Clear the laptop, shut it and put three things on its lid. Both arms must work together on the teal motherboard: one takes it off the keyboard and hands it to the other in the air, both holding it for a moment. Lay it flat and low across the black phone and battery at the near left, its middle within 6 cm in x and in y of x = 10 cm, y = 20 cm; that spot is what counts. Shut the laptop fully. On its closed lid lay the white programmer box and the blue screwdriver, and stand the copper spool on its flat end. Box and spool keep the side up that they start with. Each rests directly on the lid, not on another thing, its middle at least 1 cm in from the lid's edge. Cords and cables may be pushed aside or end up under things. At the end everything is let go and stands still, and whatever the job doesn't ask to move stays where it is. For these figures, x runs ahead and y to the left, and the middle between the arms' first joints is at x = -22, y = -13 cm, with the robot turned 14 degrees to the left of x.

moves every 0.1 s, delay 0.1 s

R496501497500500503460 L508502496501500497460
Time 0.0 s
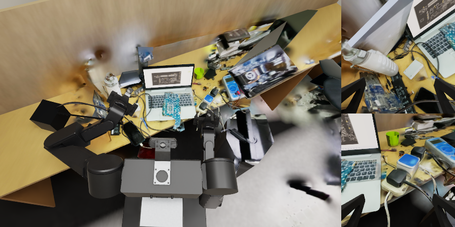C562 R560780401504534594600500495099e565782280 L447736398503562579584541465099e376725333

R492499495501501506460 L516502492501500493460
R483502487501501511460 L539508482502502486460
R475502482501501515473 L558507474504504480472e533538517
R472502478501501518489 L568514468502506476488e541546515
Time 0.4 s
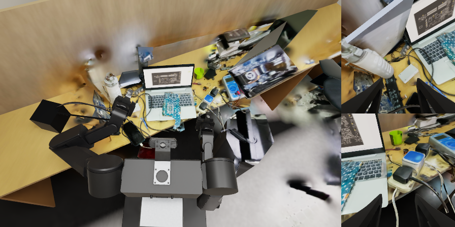C562 R555782398501534594599510496043e561782277 L453737395507557582591530471044e381732334

R470500477502501520500e482498476 L562511471503504476500
R469501475502501520500e484497474 L551517477500502475500
R464502475501499519500 L541517484500500475500
R464502475501501521500 L527518491499497475500
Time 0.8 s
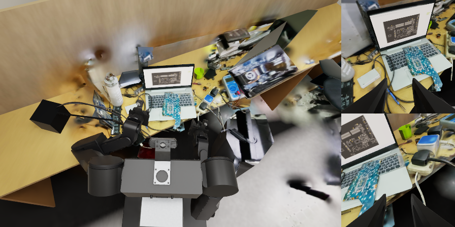C562 R543784389492531595593537495036e554781267 L475743386527547584595498470036e397751334

R464500476502501522500e487494475 L523520494498496474500
R468502477501501521500e499493478 L516519499498494475500
R469503478501499518500 L515521501497494475500
R478505482501500519500 L510520505497493475500
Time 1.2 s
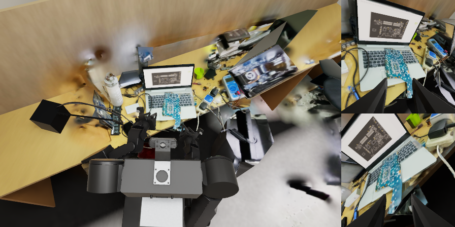C562 R529785380485525596576565495036e547779258 L485750384539536585589462475036e406766320

R482509485500501520500e507495488 L508522505496492475500
R485513490500501520500e513498495 L505522507497491475500
R486516491500498518500 L508524507496492474500
R496522494498500517500 L505526508495491475500
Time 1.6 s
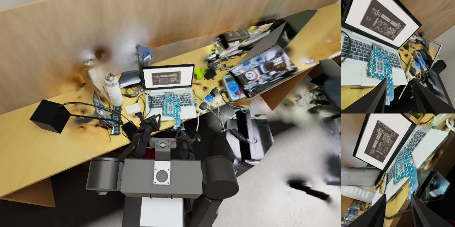C562 R521785375479514597552585498036e548777253 L490758385543522588570430483036e417776300

R500522496498501518500e515500502 L506525508496492475500
R503522498499501518500e520502506 L506526507496492476500
R499521499500498515500 L505528507495492476500
R500520501499499515500 L507528506495493476500
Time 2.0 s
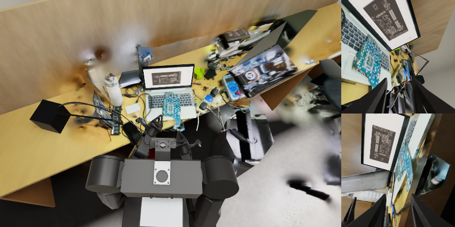C562 R520791372477507597525597499036e553777252 L493765387540510591540409492036e429781285

R500515503500500514500 L507528506496493477500
R502513504500501511500e511503511 L506525506496494480500
R503513504499501509500e514503511 L505524505495495484500
R499508503500498505500 L503514503497497490500e506501501
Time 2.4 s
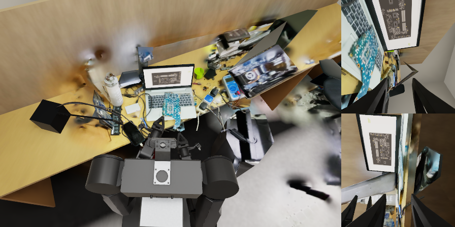C562 R520796372477501597504600500036e554777254 L496773389534501594509400498036e440782278

R499506503500499504500 L503510502498498494500e498500504
R499503502 L504502501
R499502503 L501503501
R499499503
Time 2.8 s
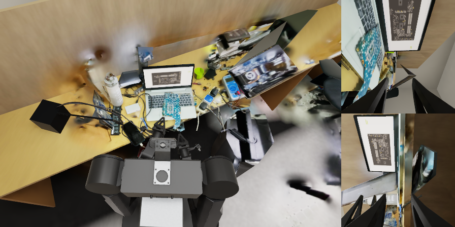C562 R521798372477500597500600500036e556778256 L497777389531502595500400502036e442782277

R499499503
R499499503
R499499503 L499499501
R500499503
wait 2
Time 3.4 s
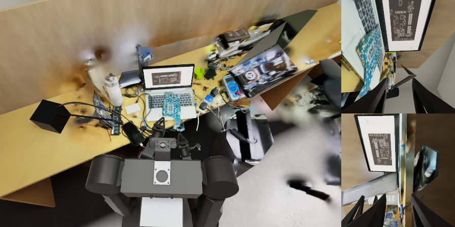C562 R520798373477499597499600501036e556778256 L497777389531501595501400501036e442782277

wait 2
R499501505
R498501509
R496500519
R495499524e503507525
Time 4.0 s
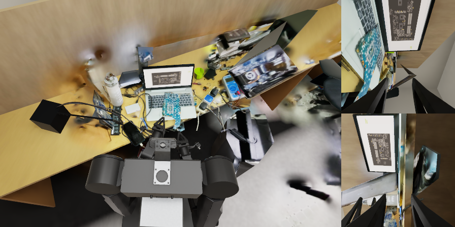C562 R520798376476500597500600500036e556779259 L497777389531501595501400501036e441782277

R496499518e506505520
R495500513
R498504512
R497505512
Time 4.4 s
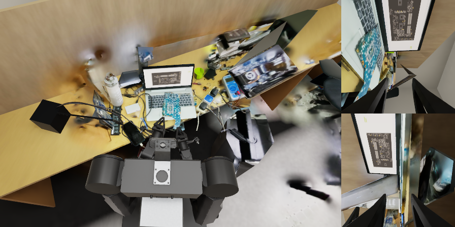C562 R519798383476499597500600501036e558781267 L497777389531501595501400501036e441782278

R497498514
R497498507e505501510
R497500504e507501508
R496502504
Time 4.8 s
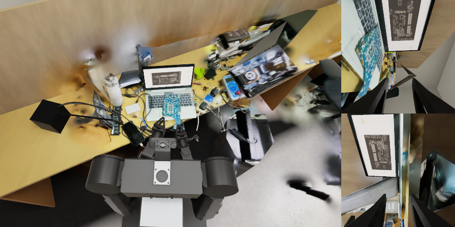C562 R518798387476499597499600501036e558781271 L497777389531501595501400501036e441782278

R500501508
R499500508
R498500506
R498501504
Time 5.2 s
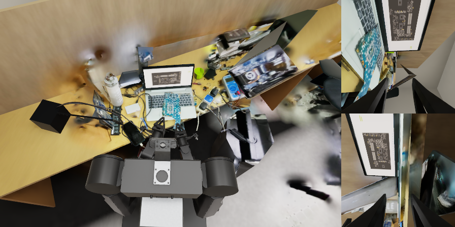C562 R517798389475499597500600501036e559782274 L497777389531501595501400501036e441782278

R498500503e504500506
R498500502e504500505
R498499500
R501501500499500499464
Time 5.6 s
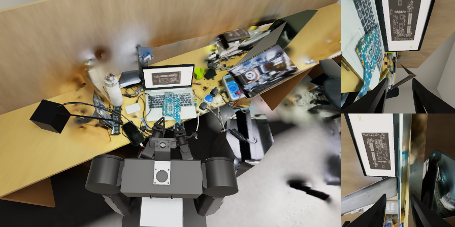C562 R517798391476499597499600501036e560782276 L497777389531501595501400501036e441782278

R501501500499500500464
R500498499501500500480
hold
hold
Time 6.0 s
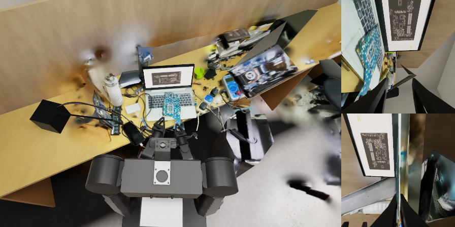C562 R517799391476500597499600500005e560782276 L497777389531501595501400501036e441782278

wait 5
R500494500
R500488500
R502472500
R504460498501498501496
R513451493504491501496
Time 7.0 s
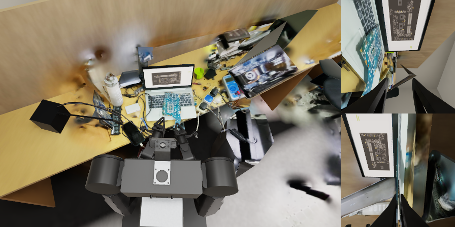C562 R517795391475504597501600496005e562781275 L497777389531501595501400501036e441782278

R522448490505486502496
R530458490504486499496
R529466491504488499496
R519475494503492500496
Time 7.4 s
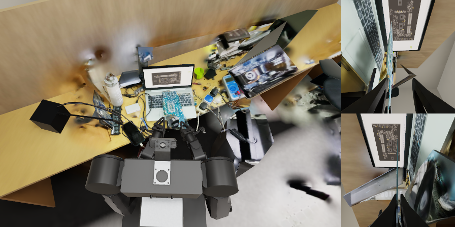C562 R524782387456503590500600497005e575778273 L497777389531501595501400501036e441782278

R512482496503495501496
R505488497502497501496
R504492499
R503493500
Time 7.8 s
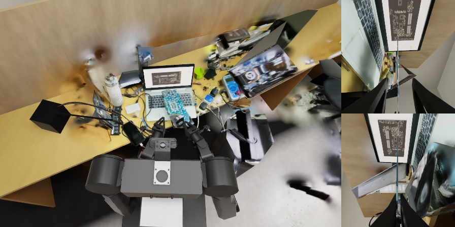C562 R527778385450502586500600498005e582776272 L497777389531501595501400501036e441782278

R502493500
R502493500
R502495500
R501497500
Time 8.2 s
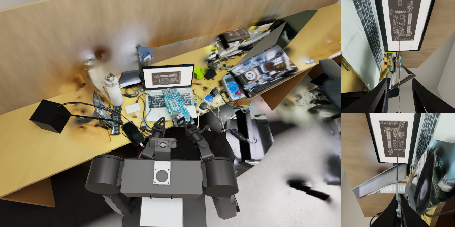C562 R528776385450501587500600499005e583775272 L497777389531501595501400501036e441782278

hold
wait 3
L508500500500498500500
L516501500500496500500
L525502508500497499500
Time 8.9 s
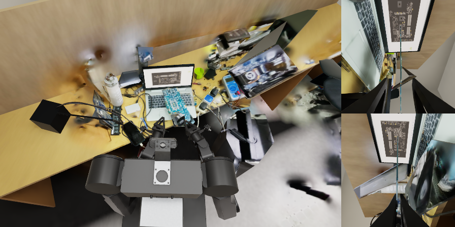C562 R528776385450500587500600500005e583775272 L497777389529501596502400501036e442782279

L530501516499497498500e517503526
L520500514e504502526
L514500513
L506505514
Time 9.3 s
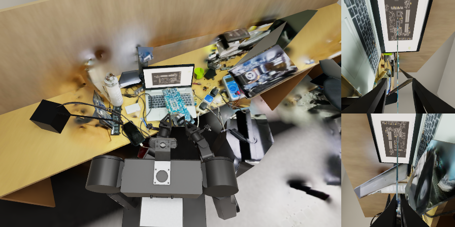C562 R528776385450500587500600500005e583775272 L505775394525499597500400499036e446783286

L505508516
L505502516e495499523
L505502511e492499520
L507502507
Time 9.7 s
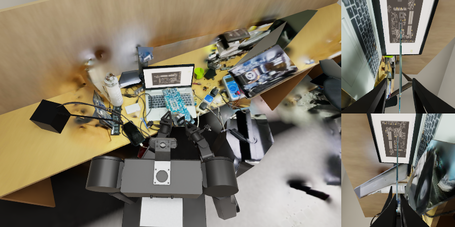C562 R528776385450500587500600500005e583775272 L506776400524500597499400500036e446783292

L502506506
L502506506
L502503508e494498514
L503502508e493498515
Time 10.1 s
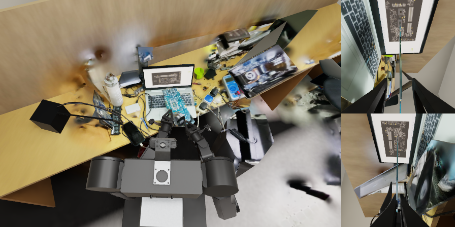C562 R528776385450500587500600500005e583775272 L507776402525500597500400500036e445783296

L503503505
L501505503
L502505500
L501503500
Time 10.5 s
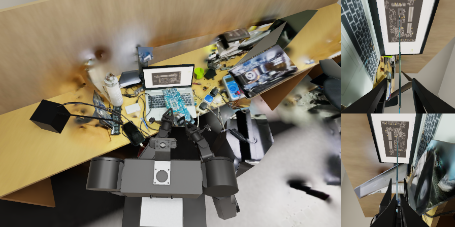C562 R528776385450500587500600500005e583775272 L508776404525500597500400500036e444782300

L501503500499500500465e497499503
L501502500499500500465e497499504
L501502501500501501480
hold
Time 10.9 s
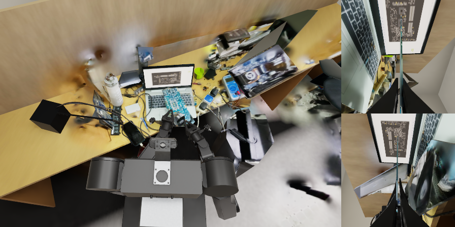C562 R528776385450500587500600500005e583775272 L508776404526501597500400501005e443782301

L499502501
L499502500
L499502500
hold
L499502500
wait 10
R500500500500500500526
R500500500500500500526
R500501500500500500519
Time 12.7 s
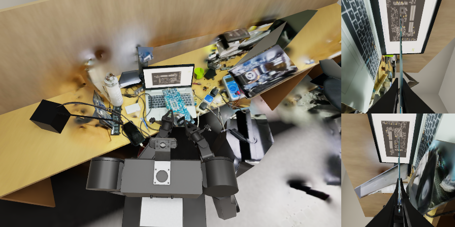C562 R528775385450500586500600500019e583775272 L508778404526502597501400501005e443782301

R500503500 L502493500
R500503500 L502492500
R501503500 L502494500
R501503500 L502494500
R503503496 L502495500
R505502492 L502496500
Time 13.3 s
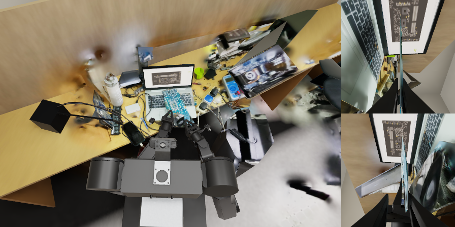C562 R528775385450499586500600501030e583775271 L508778404526502597502400502005e442782301

R511502484 L501497500
R516500478499500497500 L500497500
R514490491499499489500 L500497500e493499506
R509481506499497482500 L500498499e492498507
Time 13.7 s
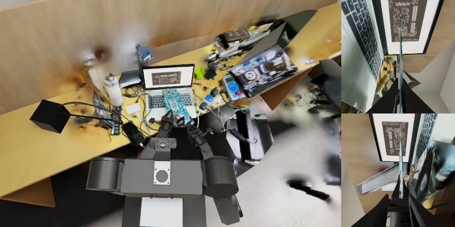C562 R531777379450504586503600497030e586773268 L508778404525502597501400502005e442782301

R504464522503495478500 L496498495
R500456529504493476500 L486501492501498501496
R497457529503492475500 L475506482500496500496
R497459528503493474500 L468511474498496500496
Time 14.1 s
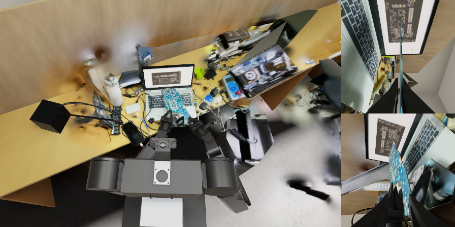C562 R534769387449524582535594494030e596769283 L506776402525500597500400500005e438782300

R497461527503493475500e518478572 L457513469498495501496
R496462527502493475500e515470574 L454510469499494500496
R497466531502494476500 L455508468499494499496
R497467535502493476500 L456509467498495499496
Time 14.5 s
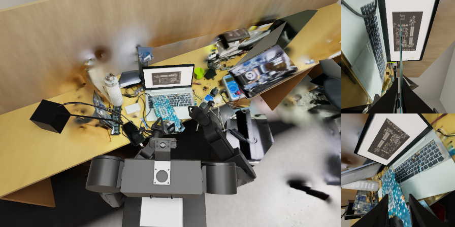C562 R533756399454544577566575497030e604759312 L491780391519501598501400501005e428781286

R500476541500496476531 L455509466499495500496
R502481548500497477531 L454509466499494500496
R501488556499498480517 L455511467498494500496
R503492563499500481500 L455511468498495500496
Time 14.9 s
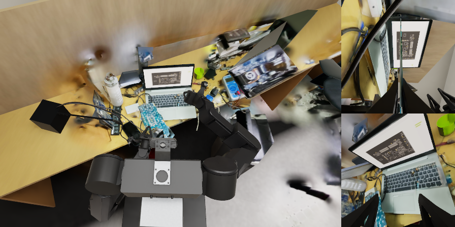C562 R531745414462557573586551506059e605739340 L474783378513502599500400502005e417776271

R502495567498500482500 L456512471498495500496
R496494567499499483500 L457512473498495501496e481480469
R498493568499500483500e463466539 L463514480498495500496e487484477
R500494568498501483500e459467536 L466516487498495500496
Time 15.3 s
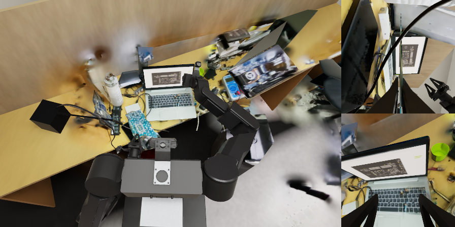C562 R530740439474565571596528510060e598720357 L458786367507502600499400502005e409769259

R499495569498502484500 L468520494497497501496
R501493569499502482500 L467523496497496501496
R505501559499503486500 L474523496497497502496
R508511548498504491500 L481525496496497501496
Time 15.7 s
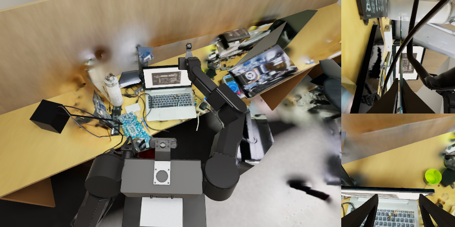C562 R526736464485570570599507515060e581707370 L447790366503501600498400501005e405766256

R510525535498504495500 L487521497497498501496
R510532528498505497500 L490518498497498501496
R508527520498504498500 L493516498497498501496
R506523515498503498500 L495514498
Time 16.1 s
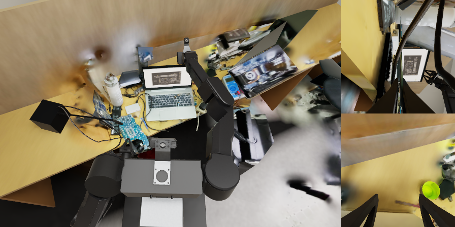C562 R527743478490571570599501514060e566703375 L445795365502503600499400503005e405765256

R505516510499502499500 L496512499
R506509507499503499500 L496511499
R504502504 L496508500
R501498502 L497507500
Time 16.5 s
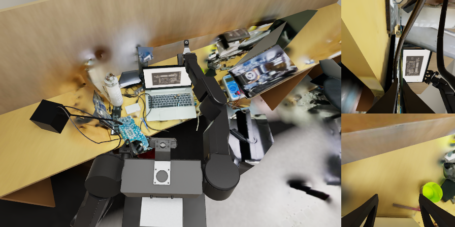C562 R528750481492572569599500512060e559703376 L444797364502504600500400504005e405765256

R498497501 L497506501
R498497501 L497506501
R498497501 L497505500
R498497501 L497505500
R499498501 L498504500
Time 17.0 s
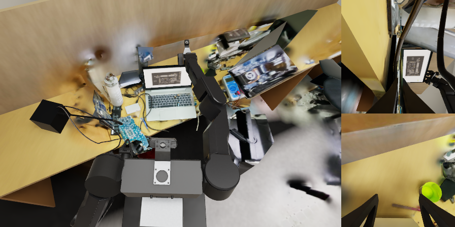C562 R528750481492572569599500511060e559703376 L444797365502504600500400504005e405765257

L498504500
L499503500
L499503499
L500502499
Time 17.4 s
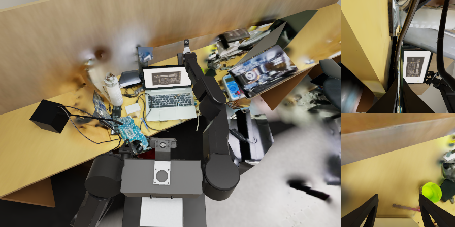C562 R528749481492572569599500511060e559702376 L443798365501504600500400504005e405766257

L500502499
L500502499
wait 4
R500499491 L500500499500500500518
R502499483 L500499499500500500518
R497499477499496500500 L500498500500500500514
R505508475497498499500 L501497500
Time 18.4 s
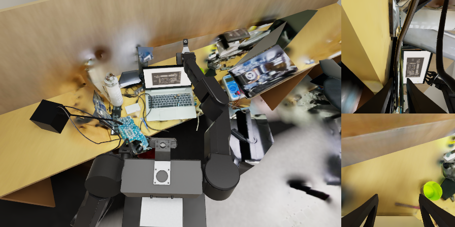C562 R526746478492572569599501511060e563703376 L443798365500504600499400504020e405766257

R505507473497499499500 L501497496
R502504470497498499500 L501497492
R502508464497497499500 L501496482
R504513460496497499500 L501496472
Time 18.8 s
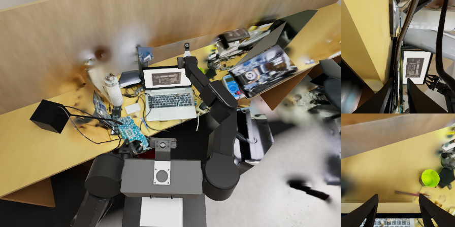C562 R528746468493575566600501510060e574707373 L443798363500504600499400504021e405765255

R505519456494497498500 L505495469500501501509
R505523455493498498500 L508492471500501502509
R505527453493498498500e525525484 L525484480501501504505
R506531451493498498500e524527483 L541479487501502506500
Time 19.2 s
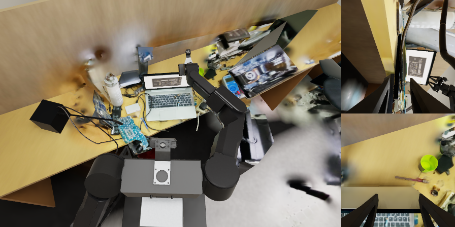C562 R529747454493578563599500510060e584710369 L444799351500507600504400507029e406761248

R506537450492498500500 L544475496501501507521
R506541449493498499500 L537474500500500510521
R506546451493498498500 L524474506500500514512
R505550452493498498500 L517474511500500517500
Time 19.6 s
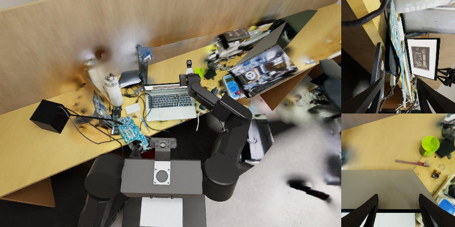C562 R531753439493580559599501511060e591717363 L458795349500511599524403510049e412763244

R507551457493499498500 L511474516500500520500
R506556458492498497500 L510472520500500521500
R507559463492499497500 L509470523501501521500e514514515
R508550468494500498500e507531480 L509471523501501520500
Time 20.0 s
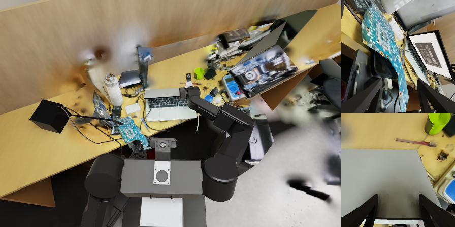C562 R531768425493584554599501512060e595725358 L461791354497516599557419515050e415766247

R508536477497500499500e506525482 L506476522499500520500
R507533481497501500500 L507477523499501521500
R508531484497500499500 L506478526500501522540
R508531486497500499500 L506482528500501522540
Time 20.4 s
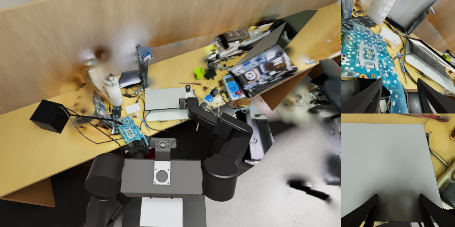C562 R531782418493586551599500512060e595734352 L462786362492519598583446518057e419772258

R509531488496501499500 L504488531499501522535
R509530489496502499500 L502497533497501523516
R508525492497502499500 L498502537495501523507
R507522493497501499500 L493505540494501523500
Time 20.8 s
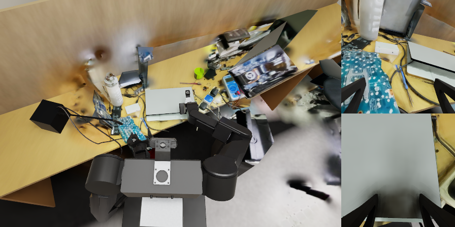C562 R532791414494587549599500513060e595738350 L463783374486520597595477519099e420777277

R507517495 L486505546491497519500
R507515495498502499500 L483507549487494514500
R506513496 L480502554485492509500
R504511496 L477502555482489505500
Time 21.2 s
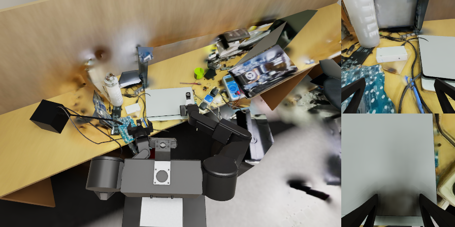C562 R534795414494587548599500512060e595740348 L458787392475534591597505524100e418777300

R504511496 L478499548486489504500
R504510496 L483497541489491503500
R503510496 L492500526492494501500
R503510496 L495500517496496501500
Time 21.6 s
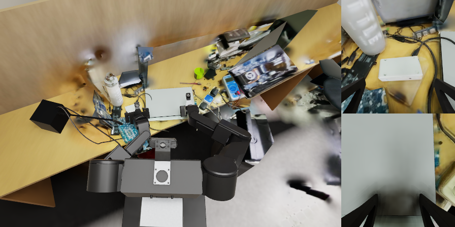C562 R534797414495587548599499512060e595741348 L450788410462550578592517535100e420773320

R503509496 L499499507
R503507496 L501497503
R503506496 L502494502
R503507496 L502494502
